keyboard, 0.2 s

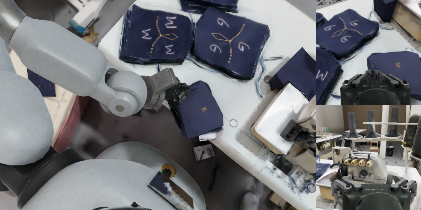R 425 836 -93, 42 27 87, 90 1 -44, 102. L 89 987 233, 55 80 22, 36 1 -93, 9. Camera 1043, 0 98 19, 100 0 0

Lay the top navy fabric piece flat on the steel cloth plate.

L> r1 x9
